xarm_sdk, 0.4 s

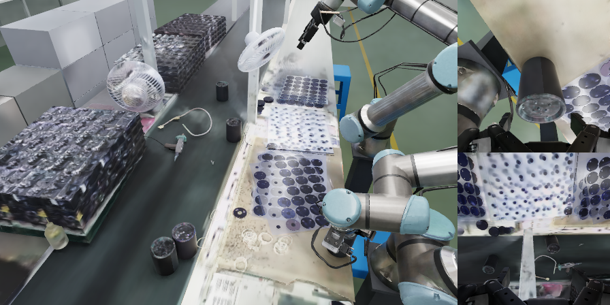R 378 -368 413, 48 1 -88, 1 100 1, 88. L 165 266 111, -26 -56 -79, 90 -43 0, 88. Camera 369 888 812, 19 -77 -61, -97 -24 0
right.set_servo_cartesian([378.4, -367.7, 412.6, 179.1, 28.8, 179.0])
right.set_gripper_position(850)
left.set_servo_cartesian([164.7, 265.9, 111.3, 179.7, 38.2, 64.6])
left.set_gripper_position(850)

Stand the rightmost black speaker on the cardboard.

left.set_servo_cartesian([165.4, 265.9, 126.1, 179.7, 38.1, 64.7])
